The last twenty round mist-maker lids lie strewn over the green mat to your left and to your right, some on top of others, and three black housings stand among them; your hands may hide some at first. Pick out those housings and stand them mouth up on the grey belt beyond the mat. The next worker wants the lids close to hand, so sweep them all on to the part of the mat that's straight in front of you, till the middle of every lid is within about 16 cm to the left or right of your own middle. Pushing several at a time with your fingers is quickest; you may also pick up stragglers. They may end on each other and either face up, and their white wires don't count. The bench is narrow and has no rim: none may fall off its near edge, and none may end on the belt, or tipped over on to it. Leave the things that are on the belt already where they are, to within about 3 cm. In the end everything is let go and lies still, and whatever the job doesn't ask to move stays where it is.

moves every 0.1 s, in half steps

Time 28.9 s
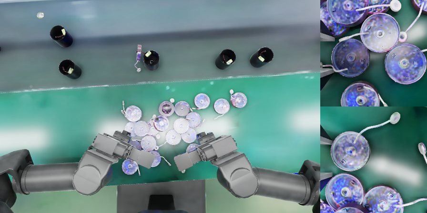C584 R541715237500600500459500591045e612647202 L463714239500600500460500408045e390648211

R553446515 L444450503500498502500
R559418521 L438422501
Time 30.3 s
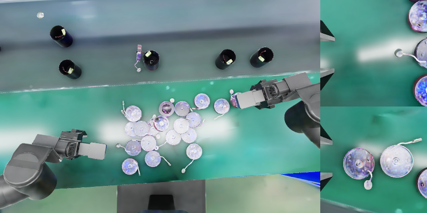C584 R587705280501600500473500596045e623626206 L427705239500600500485500401045e370615195

hold
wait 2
R502522506500502502500
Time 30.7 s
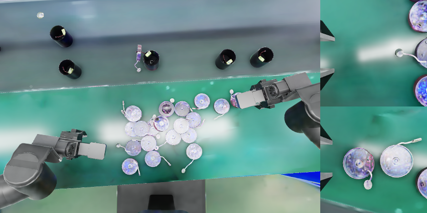C584 R587705280501600500473500596045e623626206 L427705239500600500485500401045e370615195

R504544510500504502500
R508554508500506500500
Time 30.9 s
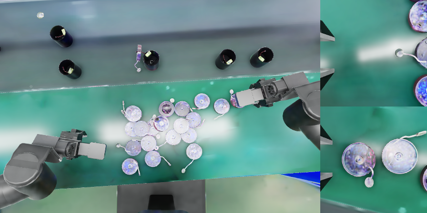C584 R588710282500600501475499597045e622629207 L427705239500600500485500401045e370615195

R506554504
R480532491498506500500
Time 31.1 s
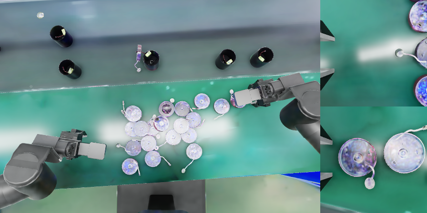C584 R588714283500600501476499597045e621631207 L427705239500600500485500401045e370615195

R453512478498508500500
R420502470500508500500
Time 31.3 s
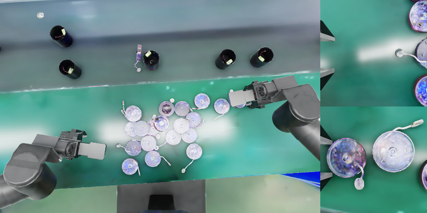C584 R583715281501600501481499598045e620634208 L427705239500600500485500401045e370615195

R406504464498510500500
R392504463498508502500
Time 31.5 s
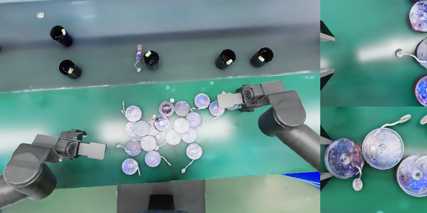C584 R573715277501600501485500599045e617637209 L427705239500600500485500401045e370615195

R394504467500508502500
R394502465
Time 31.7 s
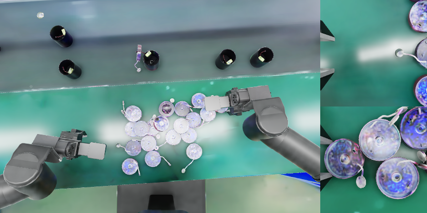C584 R563716274501600501488499599045e613642211 L427705239500600500485500401045e370615195

R394502465498502504500
R396502459
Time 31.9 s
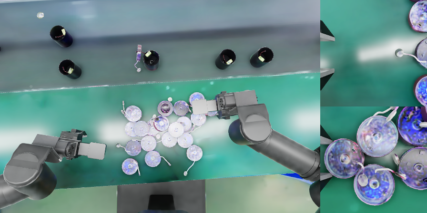C584 R553716271500600501490499599045e609646213 L427705239500600500485500401045e370615195

R402502453498496502500
R422502456498492500500
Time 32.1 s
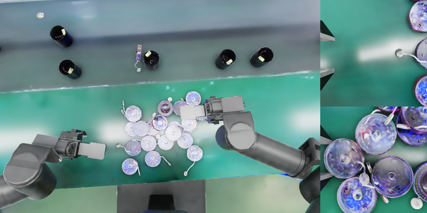C584 R544716267500600500488500599045e604650215 L427705239500600500485500401045e370615195

R440500463500492500500
R489488486
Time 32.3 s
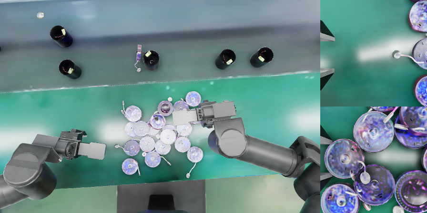C584 R540716264501600501487499599045e602651216 L427705239500600500485500401045e370615195

R526476505
R557444517
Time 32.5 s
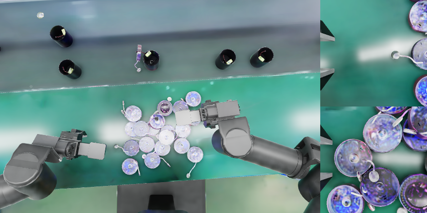C584 R542714264500600499485501599045e604649216 L427705239500600500485500401045e370615195

R561418515
R575440480502502500500e571428471
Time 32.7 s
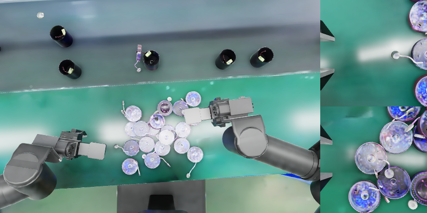C584 R550705264500600500486500599045e612642213 L427705239500600500485500401045e370615195

R588472448502504500500e579422438
R596500423500504498500
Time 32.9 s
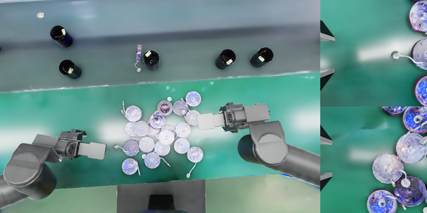C584 R559703259500600501487499599045e619634207 L427705239500600500485500401045e370615195

R592514415500504500500
R571514433
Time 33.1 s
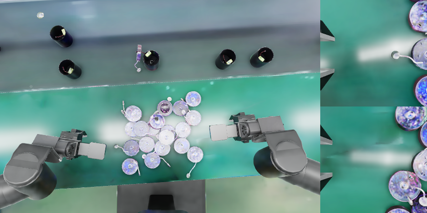C584 R568704251499600501489499599045e625626199 L427705239500600500485500401045e370615195

R552510451498502498500
R523504477
